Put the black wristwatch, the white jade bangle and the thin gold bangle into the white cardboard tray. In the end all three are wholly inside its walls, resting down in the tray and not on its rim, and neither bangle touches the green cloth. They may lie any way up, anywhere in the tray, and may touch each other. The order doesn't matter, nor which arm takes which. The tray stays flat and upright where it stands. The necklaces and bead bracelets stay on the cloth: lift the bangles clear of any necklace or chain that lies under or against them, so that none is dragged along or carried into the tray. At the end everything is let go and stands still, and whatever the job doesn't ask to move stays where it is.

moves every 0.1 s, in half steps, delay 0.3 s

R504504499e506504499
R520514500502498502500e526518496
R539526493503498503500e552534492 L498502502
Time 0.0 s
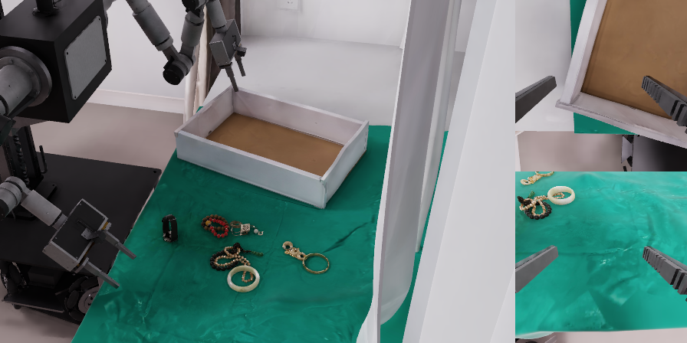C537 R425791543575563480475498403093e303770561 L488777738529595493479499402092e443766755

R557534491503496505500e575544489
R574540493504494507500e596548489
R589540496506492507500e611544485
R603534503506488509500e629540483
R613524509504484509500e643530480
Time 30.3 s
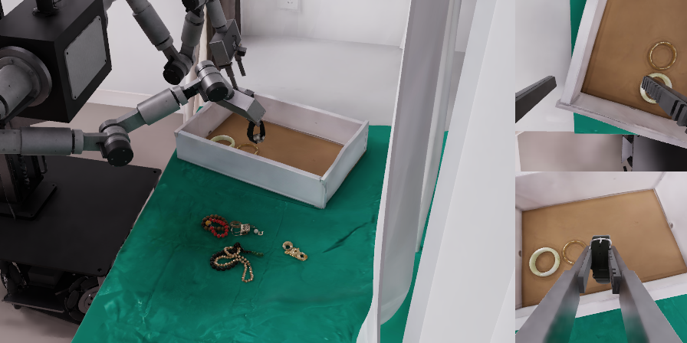C537 R502776676540580545575500434017e413738608 L488777738529595493479499402092e443766755

R505564513498504498490e497498505
R499538506e498500502
R498514502e498502500
hold
hold
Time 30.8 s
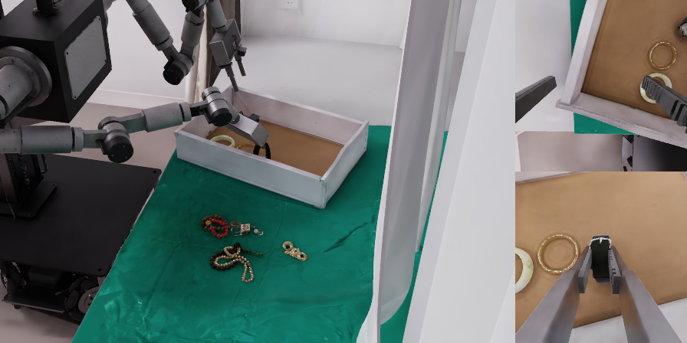C537 R505798681542580542573498431017e413737610 L488777738529595493479499402092e443766755

hold
hold
R500500500500500500527
R500500500500500500527
R500500500500500500521
R500500500500500500508
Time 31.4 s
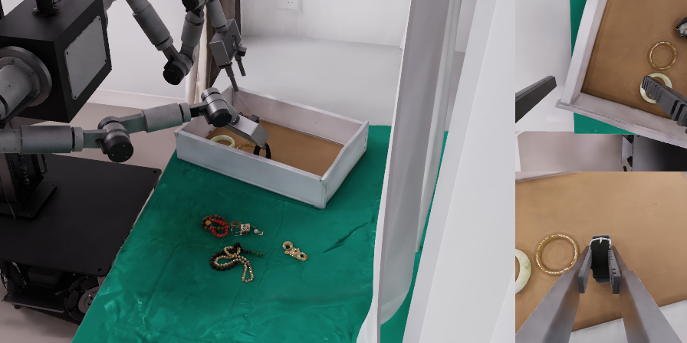C537 R505798681542580542573498431022e412737610 L488777738529595493479499402092e443766755

hold
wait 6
R500494498e500502498
R497482495e497508497
R493466489e495516495
R486452483502498500500e490524494
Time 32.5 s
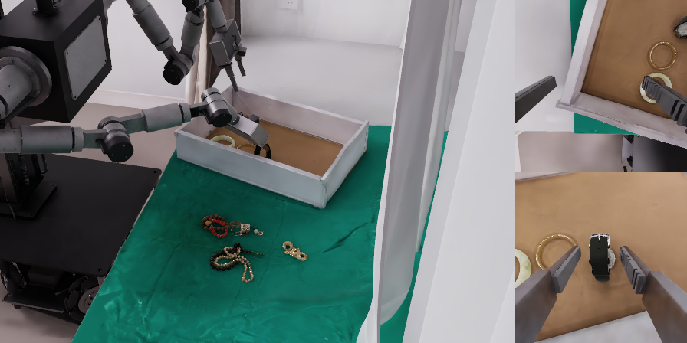C537 R505797681543579543573497431043e412738610 L488777738529595493479499402092e443766755

R478446476e486530493
R471450470e486530493
R466452469e486528493
R466460469498502500500e487524495
R470470474e489518496
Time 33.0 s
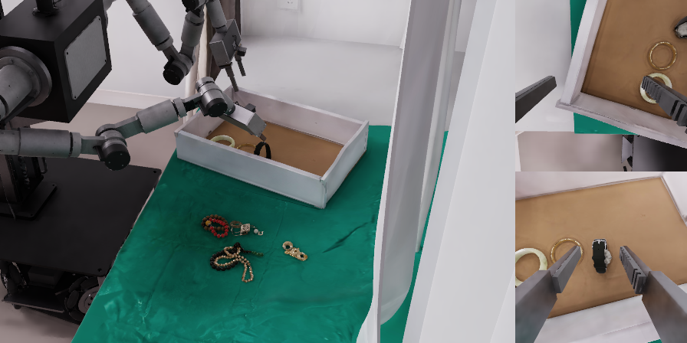C537 R501784677543579544573498432043e410743608 L488777738529595493479499402092e443766755

R480484484e493512497
R492494494e498504498
hold
hold
hold
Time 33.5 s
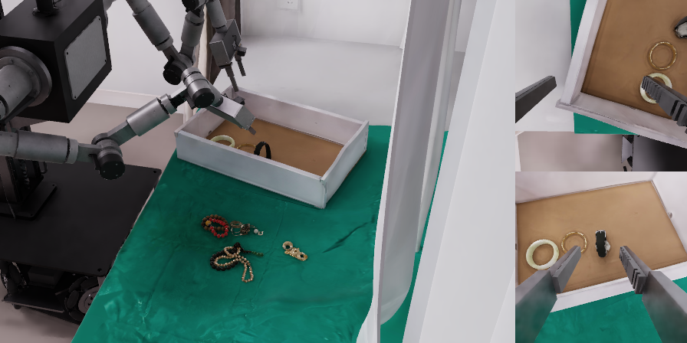C537 R495777671543579543573498431043e407748607 L488777738529595493479499402092e443766755

hold
hold
hold
hold
hold
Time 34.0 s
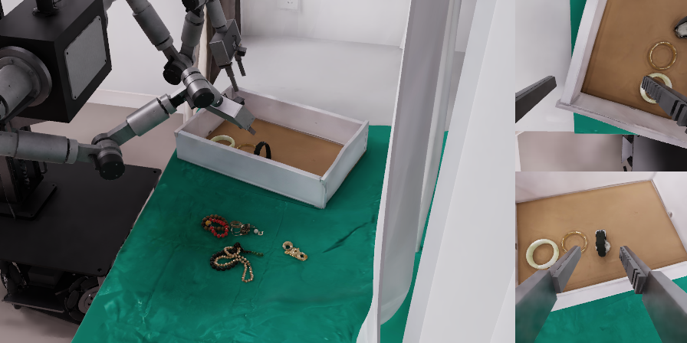C537 R495777671543579543573498431043e407748607 L488777738529595493479499402092e443766755

hold
hold
hold
hold
hold
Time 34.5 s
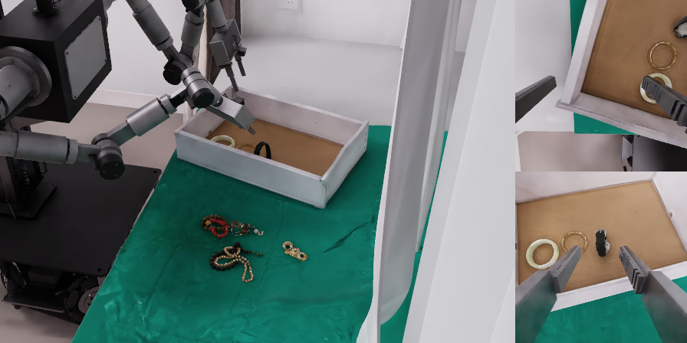C537 R495777671543579543573498431043e407748607 L488777738529595493479499402092e443766755

hold
hold
hold
hold
hold
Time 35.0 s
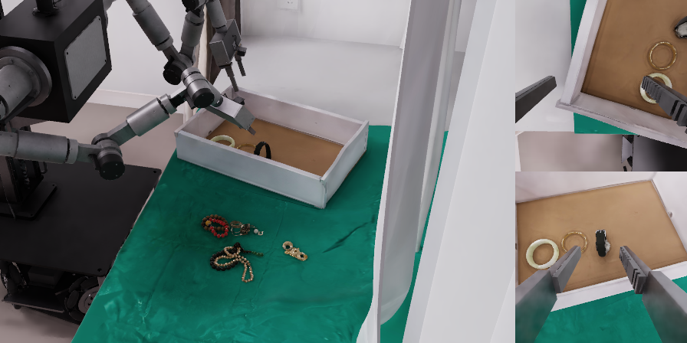C537 R495777671543579543573498431043e407748607 L488777738529595493479499402092e443766755

done
